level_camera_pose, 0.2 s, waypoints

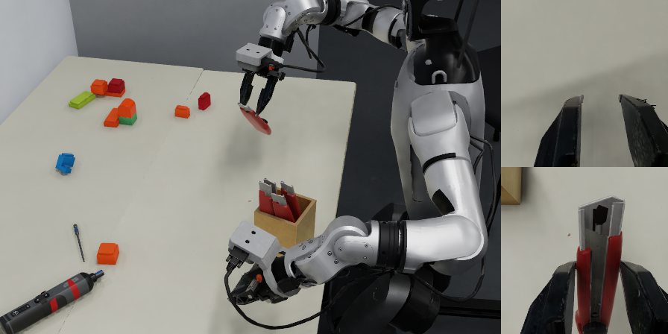R 0 644 1081, -30 82 -49, -88 -4 48, 26. L -20 744 709, -65 69 33, 44 -1 90, 24. Camera 819, 0 59 81, 100 0 0
R500661520470582451412496548026 L495686427435569533544499590024

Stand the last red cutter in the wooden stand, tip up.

R500656511464571440413496548009 L495686427435568533544499590024
